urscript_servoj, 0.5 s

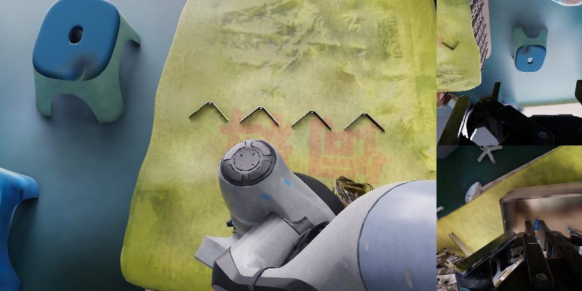R joints 55 7 -16 -151 -7 147 76, 298 -78 25, -9 -19 -98, 49 85 -21, 12. L joints 4 -63 7 -158 2 125 8, 349 361 394, 48 -1 -88, 1 100 -1, 88. Camera 70 3 950, 43 3 -90, 7 -100 0
servoj([0.9643, 0.1175, -0.2746, -2.6373, -0.1203, 2.5626, 1.3201]) # right
rq_move(222) # right
servoj([0.0691, -1.0938, 0.1263, -2.7600, 0.0294, 2.1757, 0.1439]) # left
rq_move(0) # left

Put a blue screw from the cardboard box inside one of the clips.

servoj([0.9482, 0.1332, -0.2551, -2.6325, -0.0857, 2.5691, 1.3041]) # right
